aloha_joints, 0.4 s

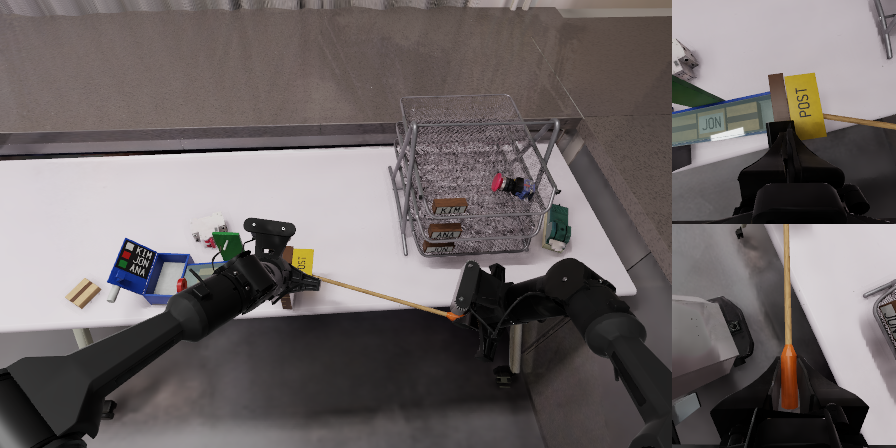R joints -10 77 -46 32 57 -96, 259 -240 120, 21 39 -90, 93 -37 5, 16. L joints -42 98 -66 19 39 -41, 345 73 130, 46 -10 -88, -22 -97 0, 0. Camera 7 -2 773, 57 -4 -82, -4 -100 1
[-0.737, 1.705, -1.157, 0.340, 0.676, -0.714, 0.00, -0.182, 1.343, -0.794, 0.557, 0.991, -1.669, 0.16]

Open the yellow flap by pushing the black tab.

[-0.737, 1.705, -1.157, 0.340, 0.675, -0.714, 0.00, -0.162, 1.356, -0.813, 0.542, 0.975, -1.638, 0.00]
